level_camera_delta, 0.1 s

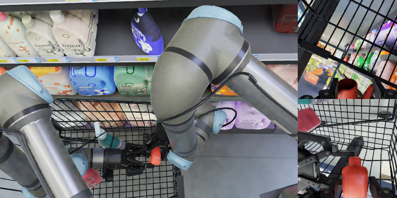R -107 1252 308, -35 82 -45, 93 37 -4, 50. L -126 1286 302, 95 30 2, -16 42 89, 54. Camera 860, -10 92 39, 99 10 0

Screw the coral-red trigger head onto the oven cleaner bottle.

R500500500500500500496 L500500500500500500460
